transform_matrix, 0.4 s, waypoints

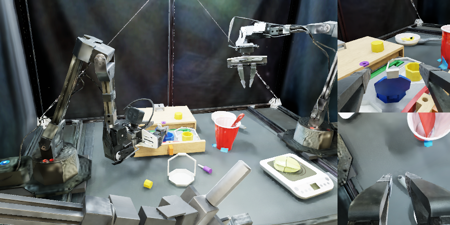R 153 -248 226, -51 13 -85, 45 88 -13, 14. L 99 121 109, 64 -76 9, -77 -64 -2, 59. Camera -745 287 525, 90 -21 -39, -23 -97 1
right matrix: -0.732 0.447 -0.514 0.153 0.448 0.884 0.132 -0.248 0.513 -0.134 -0.848 0.226; gripper: 0.014
left matrix: -0.070 -0.766 0.640 0.099 0.056 -0.643 -0.764 0.121 0.996 -0.018 0.087 0.109; gripper: 0.059

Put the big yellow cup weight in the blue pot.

right matrix: -0.731 0.448 -0.515 0.153 0.448 0.884 0.133 -0.248 0.515 -0.134 -0.847 0.225; gripper: 0.016
left matrix: -0.068 -0.763 0.643 0.096 0.046 -0.647 -0.761 0.126 0.997 -0.022 0.079 0.114; gripper: 0.060
